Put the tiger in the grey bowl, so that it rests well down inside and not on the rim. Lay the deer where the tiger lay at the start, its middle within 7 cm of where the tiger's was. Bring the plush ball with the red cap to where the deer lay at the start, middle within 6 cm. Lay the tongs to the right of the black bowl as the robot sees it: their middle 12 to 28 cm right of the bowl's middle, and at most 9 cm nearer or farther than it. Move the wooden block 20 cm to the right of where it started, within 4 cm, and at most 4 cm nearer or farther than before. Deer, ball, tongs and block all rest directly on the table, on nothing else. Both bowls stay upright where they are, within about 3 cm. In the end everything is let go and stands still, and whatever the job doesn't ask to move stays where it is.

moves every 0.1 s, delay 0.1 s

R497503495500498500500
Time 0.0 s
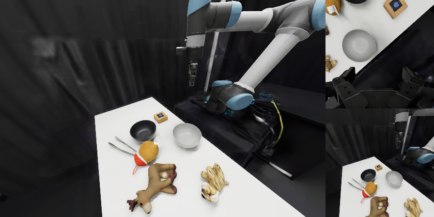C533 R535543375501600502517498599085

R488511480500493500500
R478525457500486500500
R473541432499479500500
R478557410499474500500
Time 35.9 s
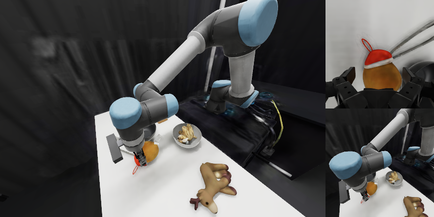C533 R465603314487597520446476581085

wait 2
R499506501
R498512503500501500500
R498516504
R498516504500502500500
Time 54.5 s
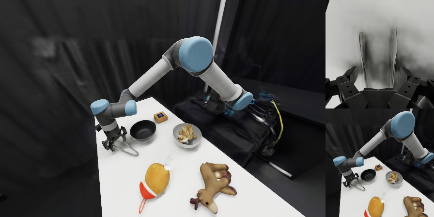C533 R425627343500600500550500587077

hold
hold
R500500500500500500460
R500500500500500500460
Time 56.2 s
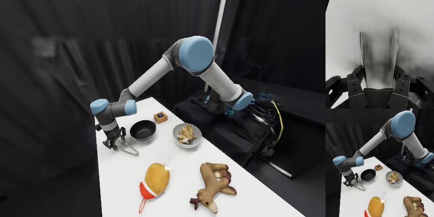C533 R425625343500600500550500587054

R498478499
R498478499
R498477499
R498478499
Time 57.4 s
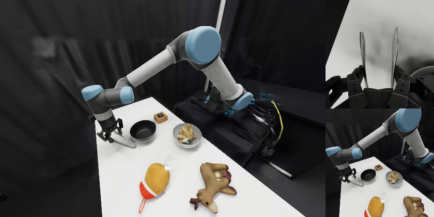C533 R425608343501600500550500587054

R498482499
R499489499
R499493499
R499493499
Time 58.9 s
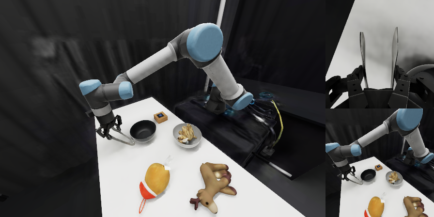C533 R423603351500600500550500587054

R495505607
R506505617
R515506613
R515506599
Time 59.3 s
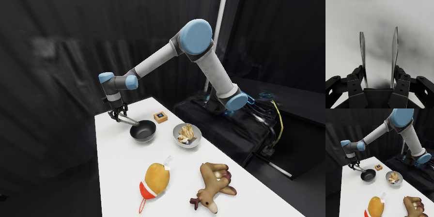C533 R424605397500600500550500587054

R512504555
R505502519
R505502515
R501502501
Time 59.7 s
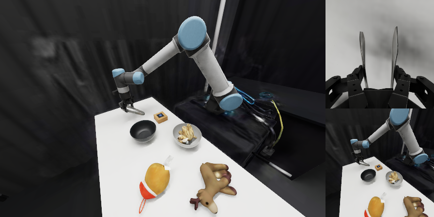C533 R426605411500600500550500587054

R501502500
R501502500
R501502500
R501502500
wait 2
R501507500
R501513500
R501518500
R501519500
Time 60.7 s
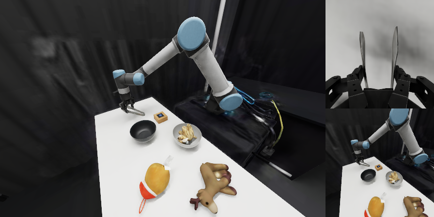C533 R426608411499600500550500587054

R501519500
R501518500
R501517500
R501513500
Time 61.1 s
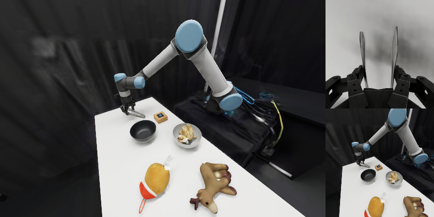C533 R426613411499600500550500587054

R501512500
R501511500
R501513500
R501512500
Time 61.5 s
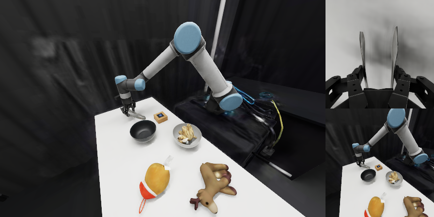C533 R426617411499600500550500587054

R501512500
R501510500
R501510500
R501509500
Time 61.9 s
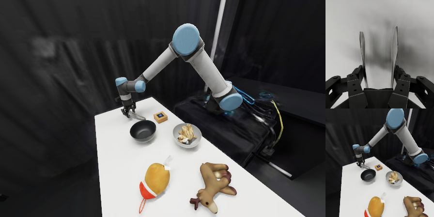C533 R426620411499600500550500587054

R501509500
R501508500
R501507500
R502507500
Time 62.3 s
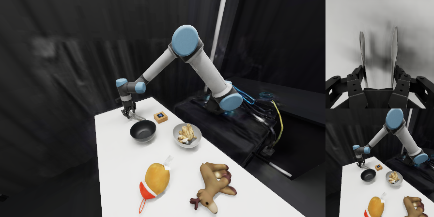C533 R426622411499600500550500587054

R502506500
R501506500
R501506500
R501506500
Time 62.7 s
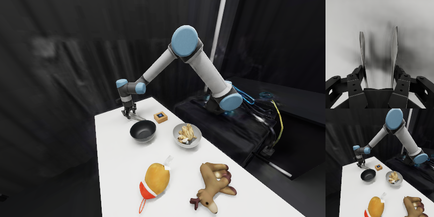C533 R426623411499600500550500587054

R500505500
R500505500
R500505500
R500505500
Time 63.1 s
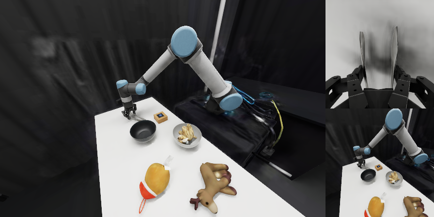C533 R427624411500600500550500587054

R500505500
R501505500
R501505500
R501505500
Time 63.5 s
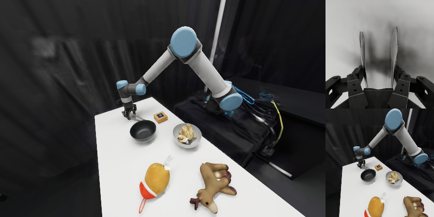C533 R426625411500600500550500587054

R500504500
R500503500
R500502500
hold
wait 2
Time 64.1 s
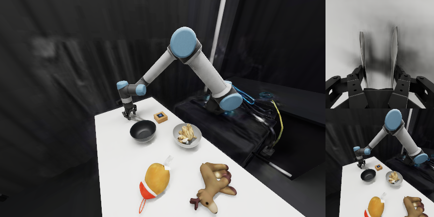C533 R427626411500600500550500587054

hold
hold
hold
R500500500500500500531
R500500500500500500531
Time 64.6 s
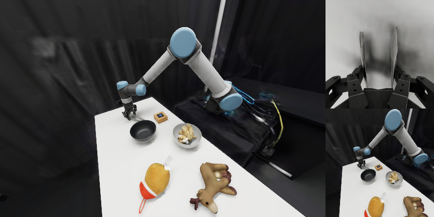C533 R427626411500600500550500587054

R500500500500500500531
R500500500500500500523
R500500500500500500511
hold
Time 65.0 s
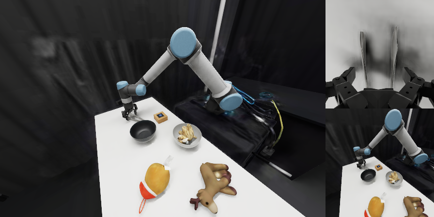C533 R427626411500600500550500587085

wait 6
R500494500
R500488500
R500483500
R499481500
R499480500
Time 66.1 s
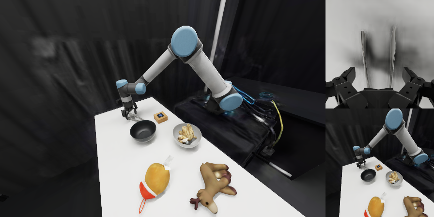C533 R427623411500600500550500587085

R499480500
R499486500
R499492500
R499496500
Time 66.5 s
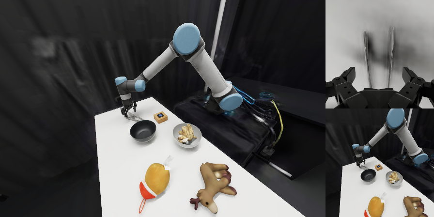C533 R427619411500600500550500587085

R499496500
R499496500
R499496500
R499497500
hold
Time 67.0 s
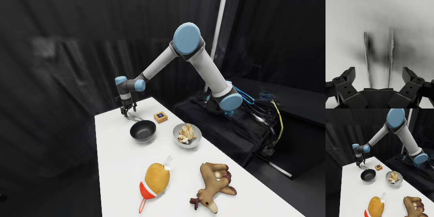C533 R427618411500600500550500587085

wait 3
R504498499500501500500
R515494494500504500500
R532489488500508500500
R550486482500511500500
R565484478500514500500
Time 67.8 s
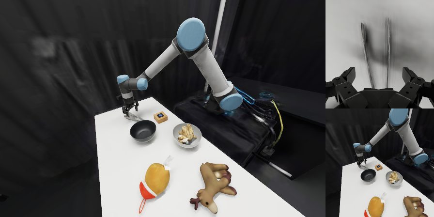C533 R436614408500600500557500582085

R578484475500516499500
R586486474500518499500
R590490475500518500500
R590494477500517500500
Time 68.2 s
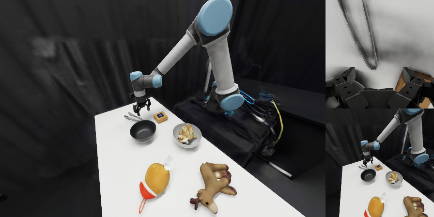C533 R465609399500600500573500568085

R585497480500516500500
R575501483500514499500
R560503487500511500500
R538503492500506500500
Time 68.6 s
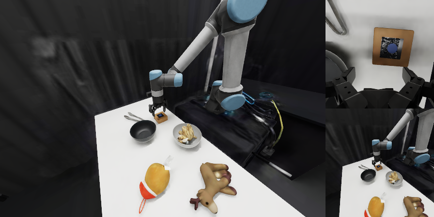C533 R490608393500600500583500555085

R518502497
R505502499
R503502499
R503502499
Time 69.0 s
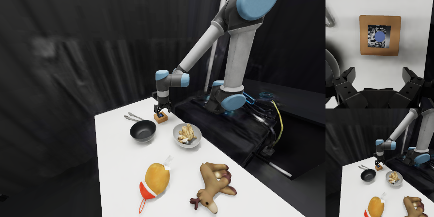C533 R497608392499600500585501552085

R502502500
R502502500
R502502500
R501502500
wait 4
R500506500500501500470
R499512499500501500470
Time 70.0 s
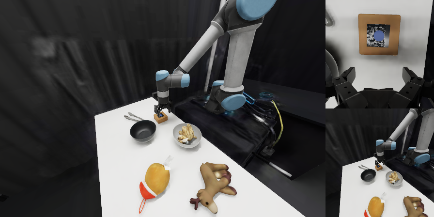C533 R497609392500600500585500552084

R499517499500501500472
R499517499500500499487
R500517499
R500512499
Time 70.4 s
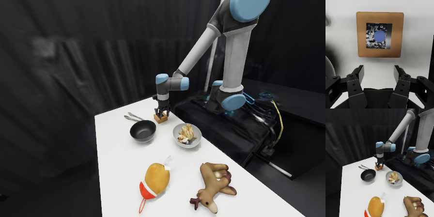C533 R497614392500600500586500551055

R500511500
R500513500
R501517500
R501518500
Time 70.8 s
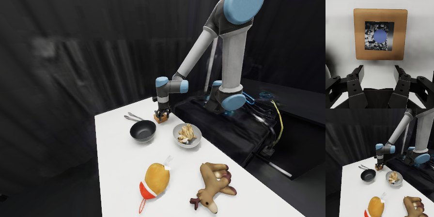C533 R496618392500600500586500552055

R501517500
R501512500
R499510502
R498509504
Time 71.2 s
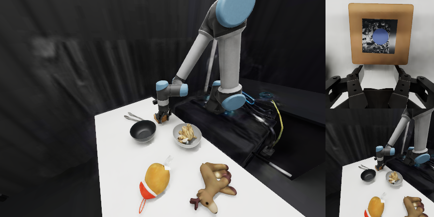C533 R496624392500600500586500552055

R495508509
R493503513
R491500515
R491500515
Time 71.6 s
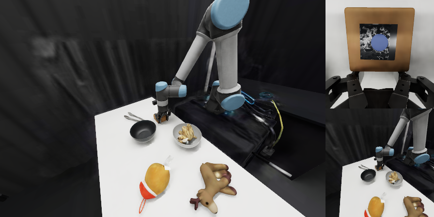C533 R495626395501600500586500552055

R490500515
R490500515
R491499514
R492500514
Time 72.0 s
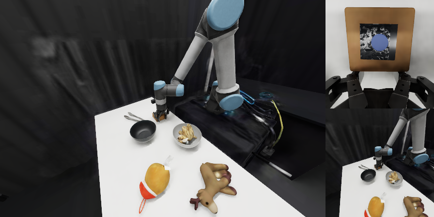C533 R492626400500600500586500552055

R491500514
R490500515
R490499515
R490499516
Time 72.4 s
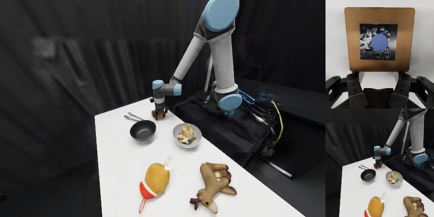C533 R489626405500600500586500552055

R490500515
R491500514
R492500513
R491499514
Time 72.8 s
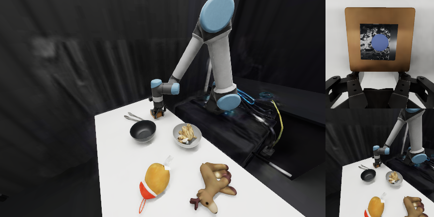C533 R486626409500600500586500552055

R490500515
R490500516
R491500516
R491499516
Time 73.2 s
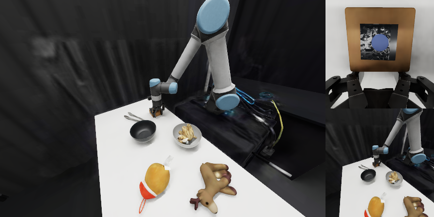C533 R483626414500600500586500552055

R491500514
R491500514
R491500514
R491499515
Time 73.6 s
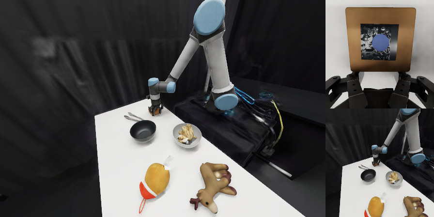C533 R480626420500600500586500552055

R491500515
R490500516
R490500516
R491499514
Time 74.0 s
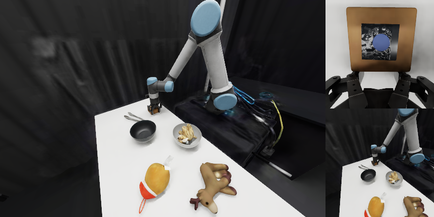C533 R477626425500600500586500552055

R493500512
R493500511
R493500511
R494499510
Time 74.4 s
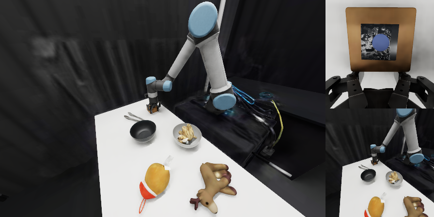C533 R475626428500600500586500552055

R495500510
R495500509
R495500508
R495499507
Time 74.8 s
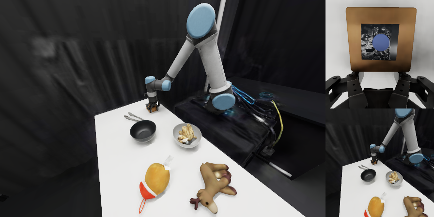C533 R473626431500600500586500552055

R496500506
R496500506
R497500505
R497499506
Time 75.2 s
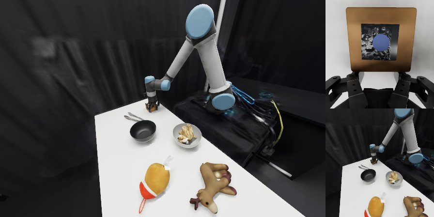C533 R472626433501600500586500552055

R497500505
R497500505
R497500504
R498499504
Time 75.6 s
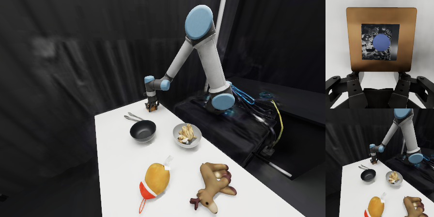C533 R471626434500600500586500552055

R498500504
R498500504
R497500504
R497499504
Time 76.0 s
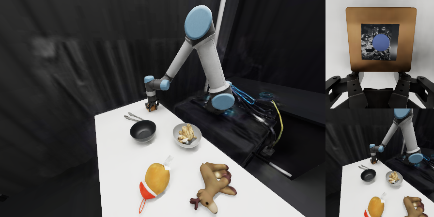C533 R471626435501600500586500552055

R497499504
R497500504
R497500504
R498500504
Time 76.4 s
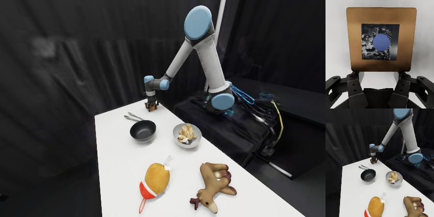C533 R470626436501600500586500552055

R498499503
R499500502
R499500502
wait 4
R501494498500501500530
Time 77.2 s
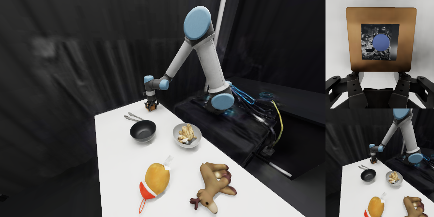C533 R470626437501600500586500552055

R502489495500501500530
R503485493500500501529
R504485492500500501516
R504489494
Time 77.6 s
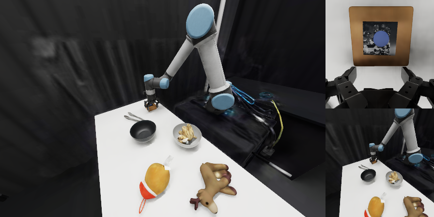C533 R471622435500600500586500551085

R503487496
R502486497
R501482497
R500482498
